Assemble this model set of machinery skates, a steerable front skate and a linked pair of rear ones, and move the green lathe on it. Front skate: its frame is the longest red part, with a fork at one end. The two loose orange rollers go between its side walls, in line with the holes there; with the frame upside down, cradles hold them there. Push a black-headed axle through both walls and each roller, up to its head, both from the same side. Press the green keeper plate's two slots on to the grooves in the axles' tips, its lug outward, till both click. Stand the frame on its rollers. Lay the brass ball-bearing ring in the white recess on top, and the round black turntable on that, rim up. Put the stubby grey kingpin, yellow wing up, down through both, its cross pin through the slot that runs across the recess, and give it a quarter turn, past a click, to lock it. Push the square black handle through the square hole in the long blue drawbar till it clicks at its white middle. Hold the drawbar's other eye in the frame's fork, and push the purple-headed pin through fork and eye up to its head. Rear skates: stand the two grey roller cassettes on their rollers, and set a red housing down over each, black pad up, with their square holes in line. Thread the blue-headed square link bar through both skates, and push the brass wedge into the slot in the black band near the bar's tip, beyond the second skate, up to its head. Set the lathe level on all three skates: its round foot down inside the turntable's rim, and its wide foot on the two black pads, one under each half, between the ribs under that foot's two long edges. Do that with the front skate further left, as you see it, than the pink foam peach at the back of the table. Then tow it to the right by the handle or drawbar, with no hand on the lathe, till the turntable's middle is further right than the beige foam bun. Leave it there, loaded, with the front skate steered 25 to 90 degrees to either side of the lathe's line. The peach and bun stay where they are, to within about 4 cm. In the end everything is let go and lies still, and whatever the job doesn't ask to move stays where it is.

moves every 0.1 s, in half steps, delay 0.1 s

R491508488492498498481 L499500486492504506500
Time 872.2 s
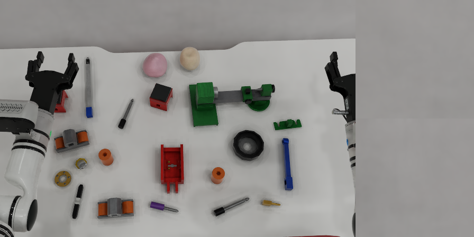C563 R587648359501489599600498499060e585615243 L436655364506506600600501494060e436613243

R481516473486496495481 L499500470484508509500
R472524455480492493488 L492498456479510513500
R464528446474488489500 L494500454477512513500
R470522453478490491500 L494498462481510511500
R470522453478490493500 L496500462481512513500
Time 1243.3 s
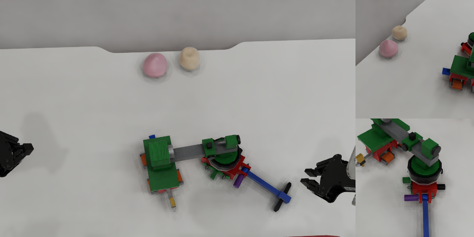C563 R565670304451583525545499589017e628567251 L434653310557574535553500415000e393574231

R537422578507496520500
R533428572507492518500
R526448551505494512500
R514462539506498510500
R503482516502498506500
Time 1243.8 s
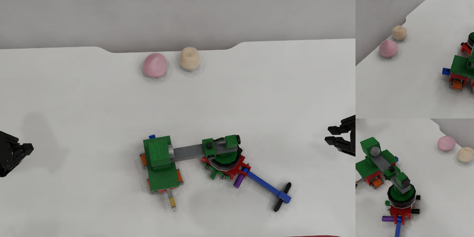C563 R572655319440575527541499591017e629570248 L434653310557574535553500415000e393574231

R500494508
R496498502
hold
hold
R496498500
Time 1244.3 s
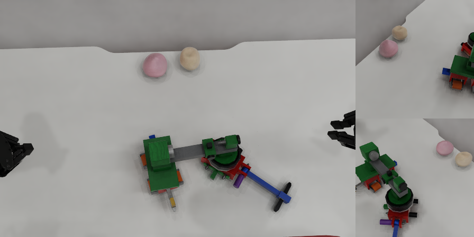C563 R573654320439574527540500592017e628570249 L434653310557574535553500415000e393574231

hold
hold
hold
hold
hold
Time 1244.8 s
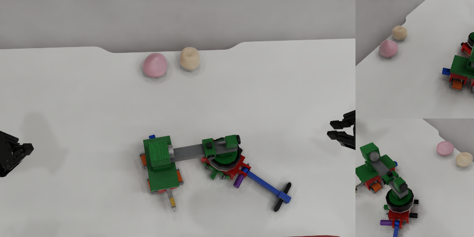C563 R573654320439574527540500592017e628570249 L434653310557574535553500415000e393574231

hold
hold
hold
hold
hold
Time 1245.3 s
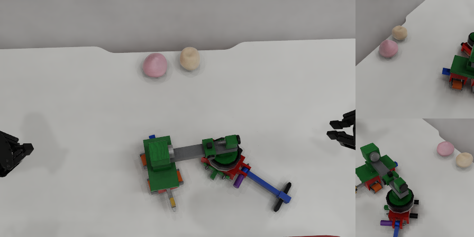C563 R572654320439574527540500592017e628570249 L434653310557574535553500415000e393574231

done
